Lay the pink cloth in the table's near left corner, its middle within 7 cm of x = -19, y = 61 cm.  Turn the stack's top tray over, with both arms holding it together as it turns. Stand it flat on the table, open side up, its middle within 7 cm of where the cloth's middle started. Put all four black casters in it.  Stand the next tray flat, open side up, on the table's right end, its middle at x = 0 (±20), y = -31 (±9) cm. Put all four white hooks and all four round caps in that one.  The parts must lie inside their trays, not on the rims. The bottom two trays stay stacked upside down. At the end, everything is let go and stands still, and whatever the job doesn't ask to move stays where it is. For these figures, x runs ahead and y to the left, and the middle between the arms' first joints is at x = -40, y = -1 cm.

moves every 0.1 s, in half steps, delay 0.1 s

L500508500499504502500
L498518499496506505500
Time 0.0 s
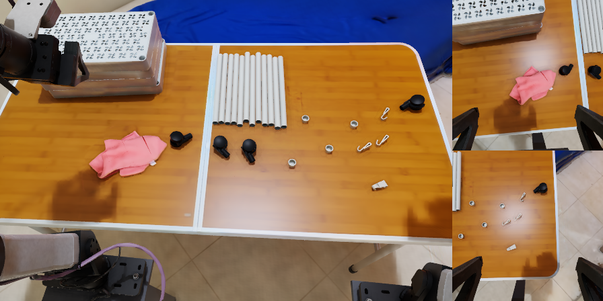C560 R596598332505587550600500491090 L422601351507588546599500486090

L496540499491516511500
L493556499489524514500
L492568501486532517500
L490574503487536520500
L491576505487540520500
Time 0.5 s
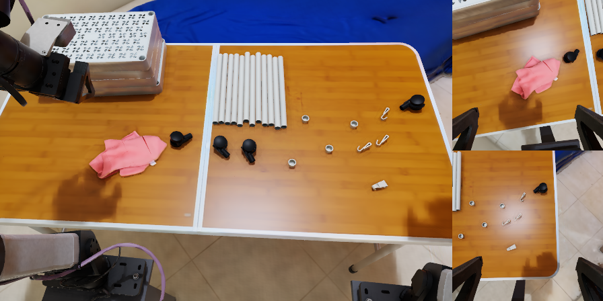C560 R596598332505587550600500491090 L421610350506593537597503475090

L489578507487542520500
L488578508487544520500
L489578507485544519500
L488578506485544516500
L488578506485544516500
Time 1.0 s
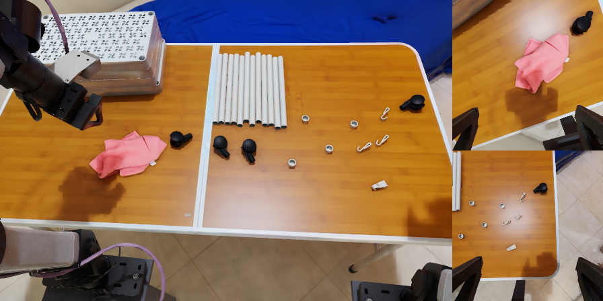C560 R596598332505587550600500491090 L420627349504597524587508451090

L489580504484546513500
L488582503484546513500
L489578501484544510500
L489570501485540509500
L490554503488534506500
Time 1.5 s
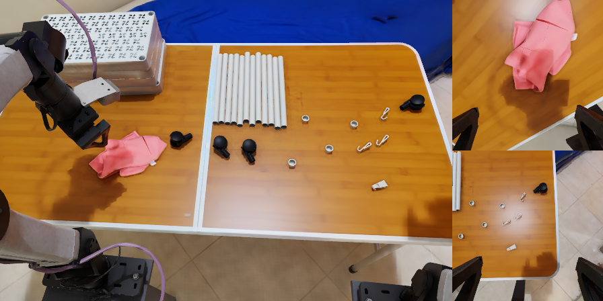C560 R596598332505587550600500491090 L418644348501600509569506428090

L492546501491530505500
L494538498492524504500
L494536495490520503500
L497530495492516501500
L497528495492514501500
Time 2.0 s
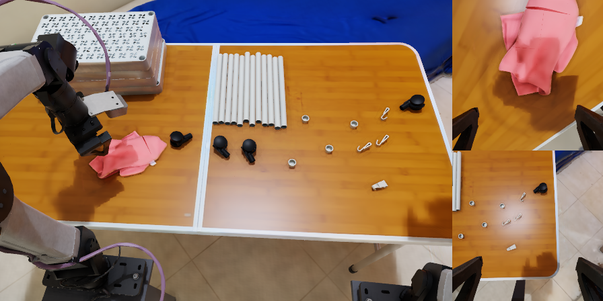C560 R596598332505587550600500491090 L417651349500600505557504418090

L497522490492512501500
L497522490492510501500
L497524490490510500500
L499526489490510500500
L499520489490508500500
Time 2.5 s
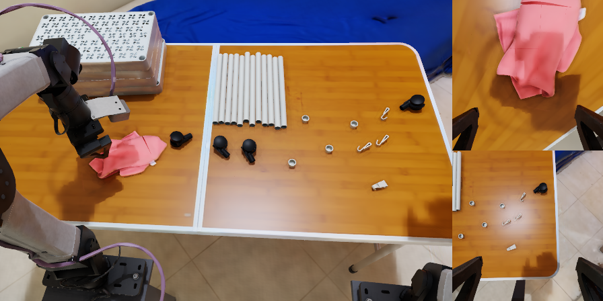C560 R596598332505587550600500491090 L417655349499600503552503414090

L499514489493504499500
L499508489494502498500
L499508489494502498500
L500508487494502498500
L502508488494502498500
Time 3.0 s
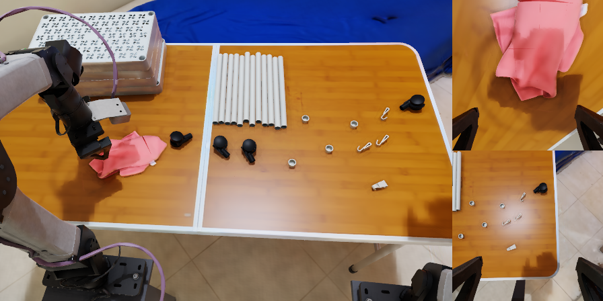C560 R596598332505587550600500491090 L416656349498600502550503413090

L502506488494500498500
L502504491
L502502494
L502502494
L502502494
L504500495
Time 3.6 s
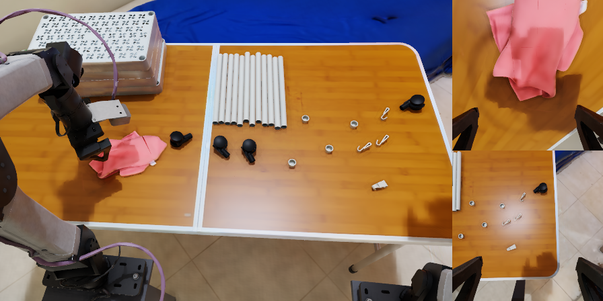C560 R596598332505587550600500491090 L416656349499600501550501413090

L502500497
hold
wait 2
L502512501
L500526500
L500552503
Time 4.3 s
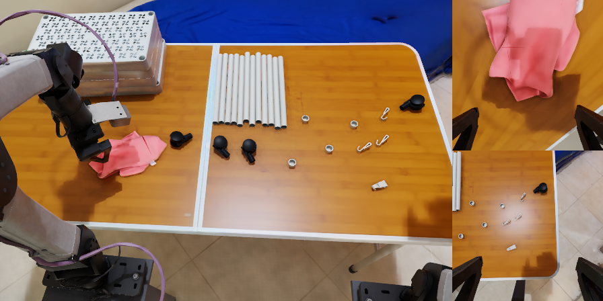C560 R596598332505587550600500491090 L417658347500600499550499413090

L500570510
L499582514504500501500
L498586516506500502500
L498558522509500502500
L497538526512500502500
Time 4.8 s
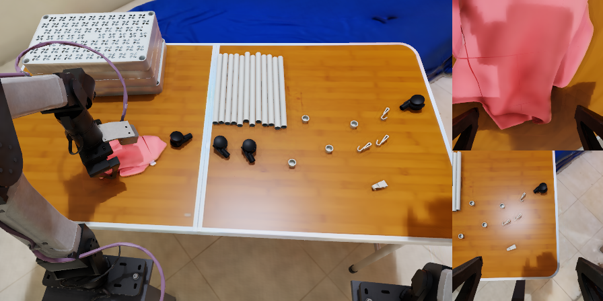C560 R596598332505587550600500491090 L417671344500600494550495414090

L499540517507500501500
L500528513506500499460
L499504517507500501460
L499492517507500501460
L499490517507500501460
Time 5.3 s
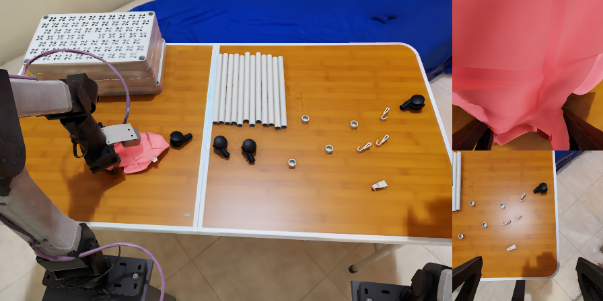C560 R596598332505587550600500491090 L417676346500600497550497413056

L499490517507500501460
L499490517507500501460
L499488517507500501460
L499488517507500501490
L499466517507500501490
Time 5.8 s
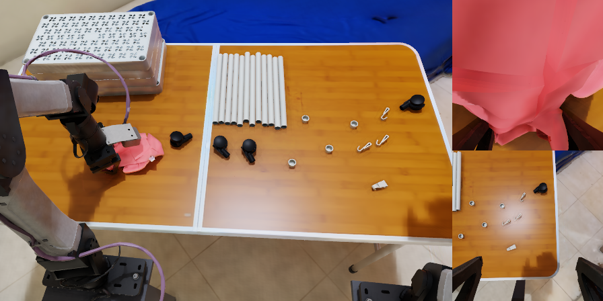C560 R596598332505587550600500491090 L417676346500600497550498413056

L499446514507500501490
L500406510
L500376500
L502360491
L503358480494500501490
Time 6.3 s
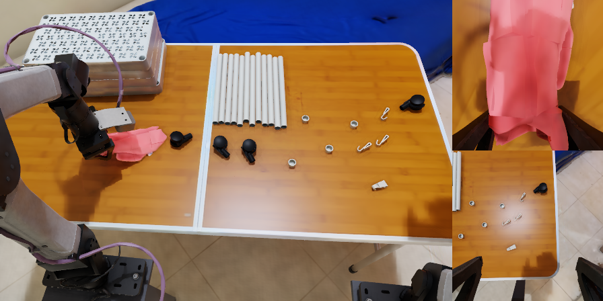C560 R596598332505587550600500491090 L416662351499600504550504413056

L504386470488500498490
L504414463486500499490
L504454463486500499490
L504478470488500498490
L502488478493500499490
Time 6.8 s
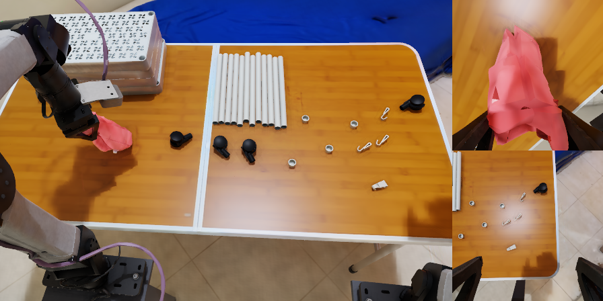C560 R596598332505587550600500491090 L416643349499600501550501413056

L502490488
L501490496
L500488497
L500490500
L500492500
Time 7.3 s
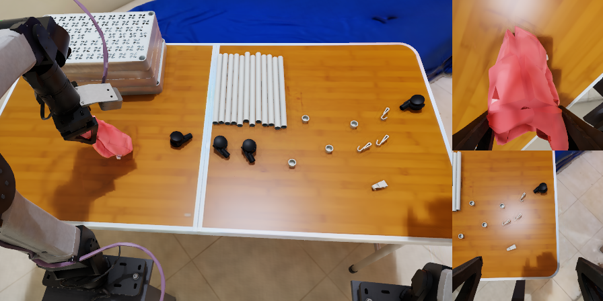C560 R596598332505587550600500491090 L417642348500600499550500413056

L500496500
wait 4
L489502501502496501490
L479502501502492501490
L453504498500480500490
L434508496500472500490
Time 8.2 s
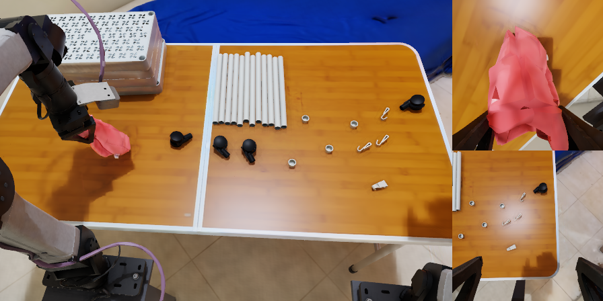C560 R596598332505587550600500491090 L414642348500600500553500415056

L420510498500466500490
L416512499500464500490
L413516503500464500490
L413522503499462502490
L413524503497462500490
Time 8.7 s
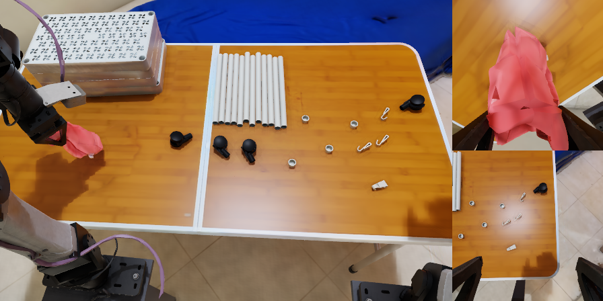C560 R596598332505587550600500491090 L396642346499600500573501431056

L412522504498460499490
L408522503500460500490
L409522502500460500490
L410524500498460499490
L411524503498458499490
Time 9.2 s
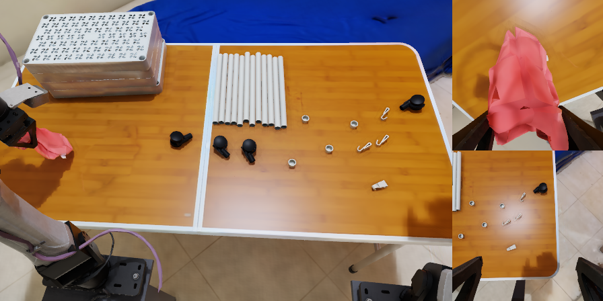C560 R596598332505587550600500491090 L380643345499600500587501450056

L409524502498458499490
L412526499498458499490
L412526499498458499490
L413526497497458498490
L423536490497462498490
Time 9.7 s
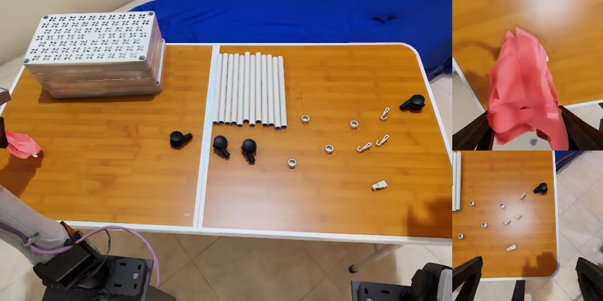C560 R596598332505587550600500491090 L360645344498600502597502477056

L437546480495466496490
L461566466494476495490
L474578462495484496490
L487592456497492498490
L490600451
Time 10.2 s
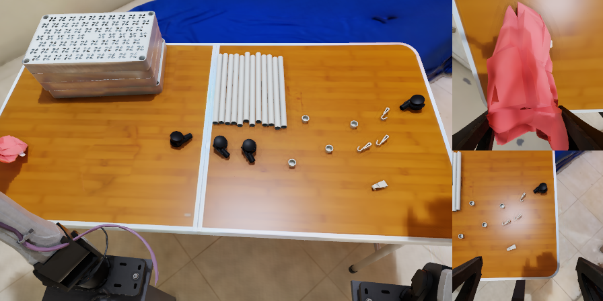C560 R596598332505587550600500491090 L352653338500600499600500492056

L487592456
L481584459
L484584462502502504490
L488588460
L490570471
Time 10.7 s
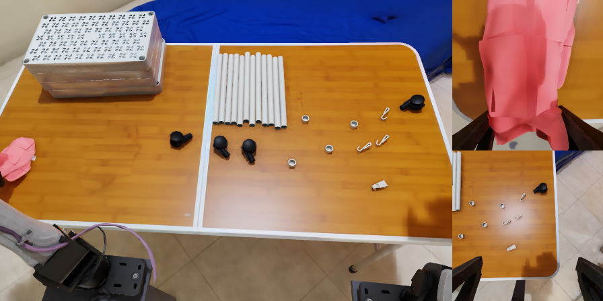C560 R596598332505587550600500491090 L352668327502600498600498494056

L491556483
L493546489
L497532498498504499535
L502520501498502499535
L504516501497502498527
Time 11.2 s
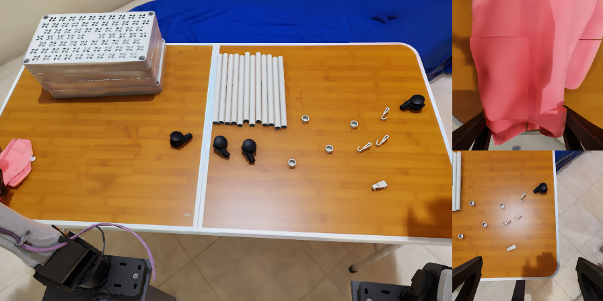C560 R596598332505587550600500491090 L350672326499600500600501493088

L503516500
L503498500
L502482497498498499500
L504446498502494501500
L507412495502490504500
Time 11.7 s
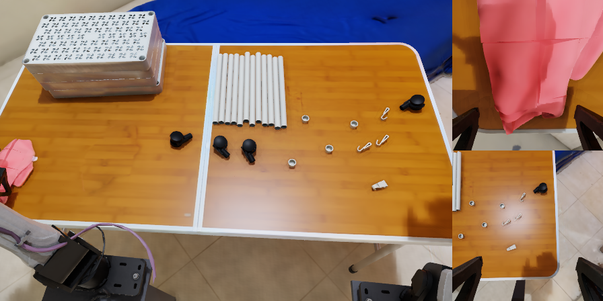C560 R596598332505587550600500491090 L349670326499600500600501493089

L514400496508482509500
L521408496511476512500
L537444492514466511500
L546476491517460511500
L549496493521456512500
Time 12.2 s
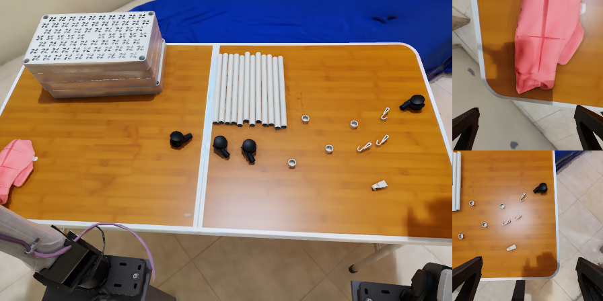C560 R596598332505587550600500491090 L351652326488599507599512505089

L537494502526454516500
L525488510532454518500
L521484512535454520500
L520484511539454518500
L520484511540454517500
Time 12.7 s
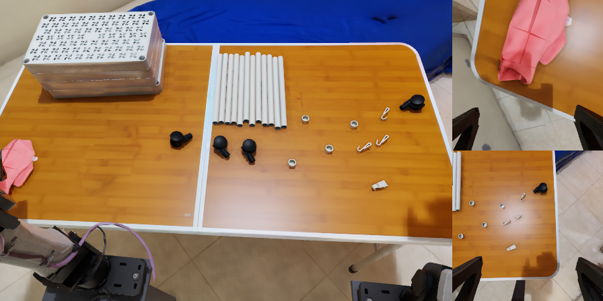C560 R596598332505587550600500491090 L362648323475595519592518534089

L518482512542456515500
L519482515543456514500
L519482515544458512500
L518482512547458509500
L514482511547460509500
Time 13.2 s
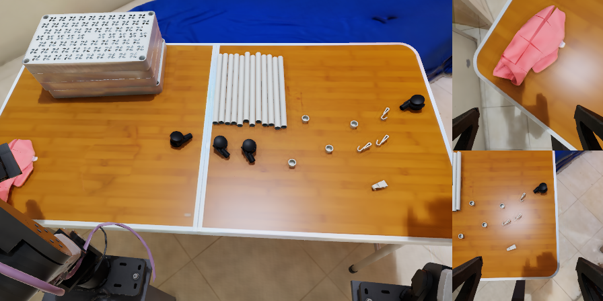C560 R596598332505587550600500491090 L369643323461586533579514559089

L514482511546462506500
L508486512539470506500
L501490511530476504500
L494496511520482503500
L490500510513488503500
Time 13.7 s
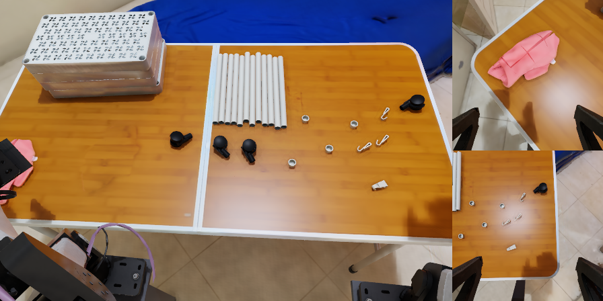C560 R596598332505587550600500491090 L373640323453577542569503572089

L488504508507492503500
L487504507505494504500
L487504507505496504500
L488504508503496505500
L489504507503496505500
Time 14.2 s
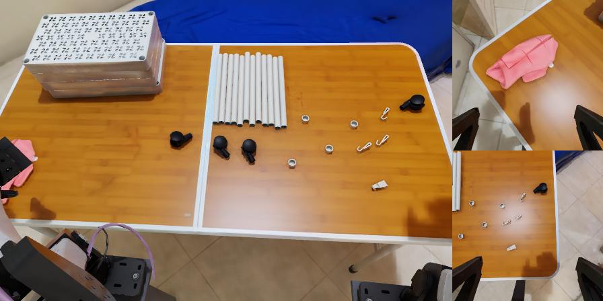C560 R596598332505587550600500491090 L373640324452576544567500574089

L491502505
L492500501
L494498501
hold
hold
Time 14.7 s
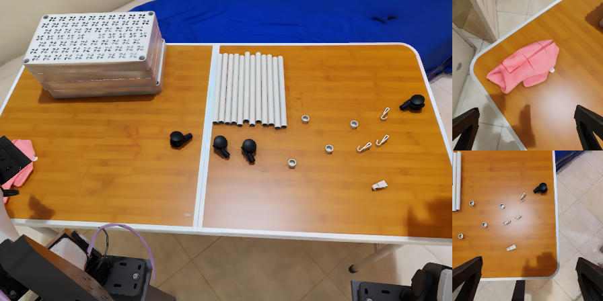C560 R596598332505587550600500491090 L372640325449574544566500575089

hold
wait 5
L508500506498502499500
L516500512499504502500
L532496531498506506495
L542494541498504512495
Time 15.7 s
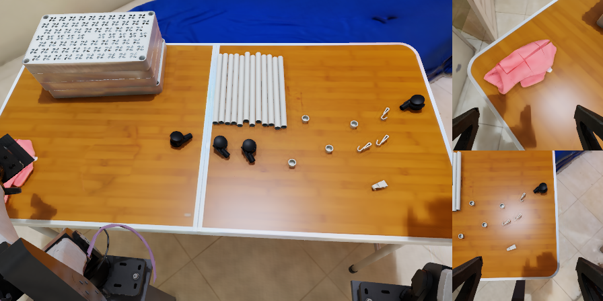C560 R596598332505587550600500491090 L374640328450574545569501573087

L550490550499504514493
L545484549501498518495
L538480551502494520493
L534478553504492521495
L532472553507492521493
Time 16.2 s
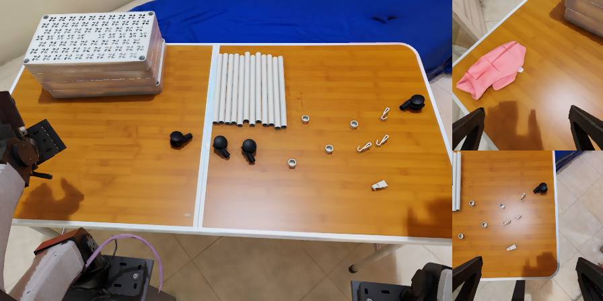C560 R596598332505587550600500491090 L388641339450572549576509564077

L529464559510492523495
L531456563513492523492
L533452567515492522495
L535454569517494521493
L536458567514494521495
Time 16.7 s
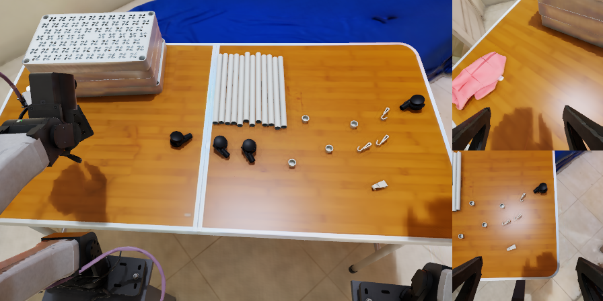C560 R596598332505587550600500491090 L399641351445567550578519560066

L538458568515494520492
L539458570515496520495
L540460568515496520493
L542462566515496520495
L545462569513498518493
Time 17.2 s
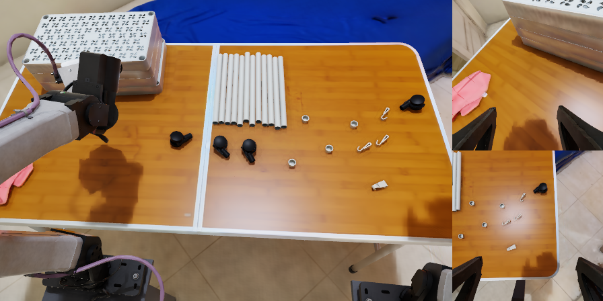C560 R596598332505587550600500491090 L412638365440558555578526557054

L545462569515498517495
L545464569515498517493
L546466567515498517495
L546468567513498518493
L547468566515500517495
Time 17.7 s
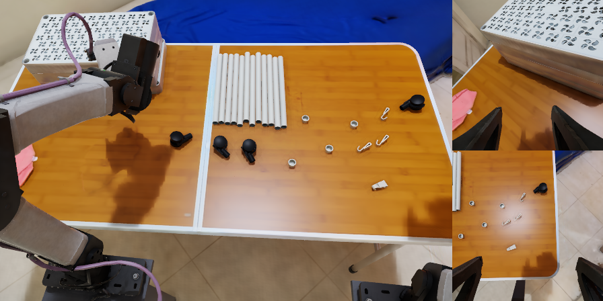C560 R596598332505587550600500491090 L424635379438550561578531555043

L549468567513500516492
L549468567513500516495
L549468570512500517493
L549470567511500519495
L546474567511502519492
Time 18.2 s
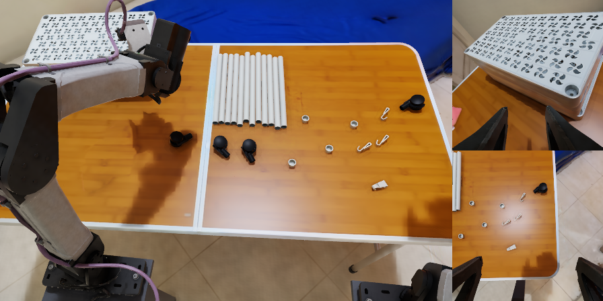C560 R596598332505587550600500491090 L436633392437541566578532555032

L545476569509502517495
L534484576509502517493
L529490582510502516495
L521498586510502516493
L517500588510502516495
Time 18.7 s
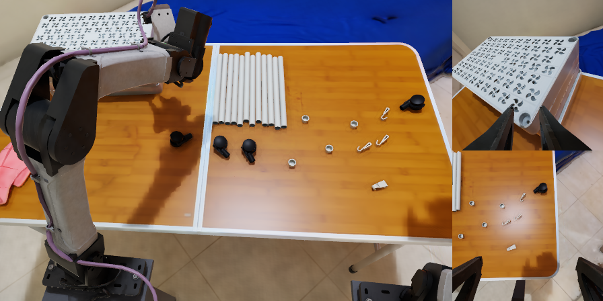C560 R596598332505587550600500491090 L444633405437533570577534553022

L516498592512502514493
L513496592513502513495
L508496593514500511493
L508498593514500511495
L509502592513500510495
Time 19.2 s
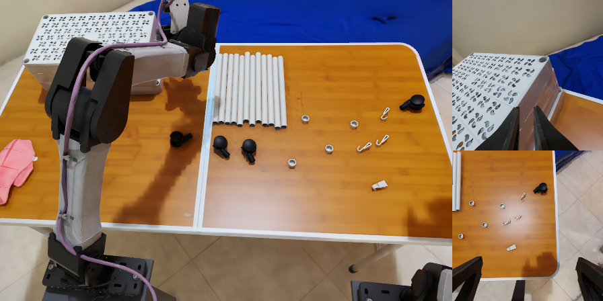C560 R596598332505587550600500491090 L450637424438524575577535553010

L509504592513502510500
L506506589511502509500
L501508588509502507500
L488514580505502507494
L476516568503502505494
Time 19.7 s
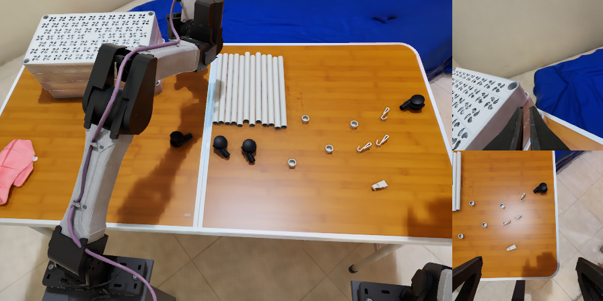C560 R596598332505587550600500491090 L453639440438516577577533555000

L473516550
L470516540
L474514533
L478512531
L479512527
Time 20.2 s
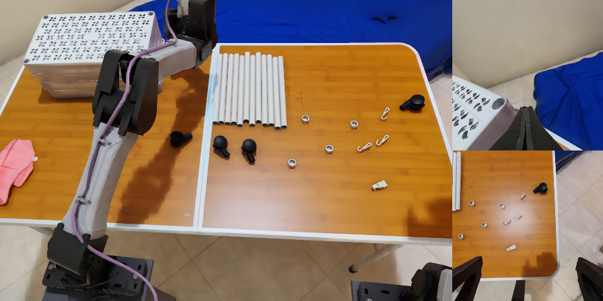C560 R596598332505587550600500491090 L449642447438515577576534555000

L480512525
L484512520
L484510520
L483512522
L480512522
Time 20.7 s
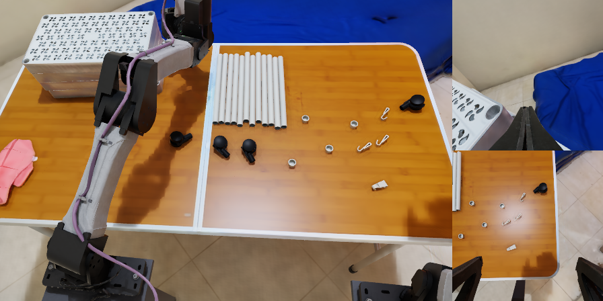C560 R596598332505587550600500491090 L447643450438515577577533555000

L481512518
L484512513
L490510510
L493510509
L493510509
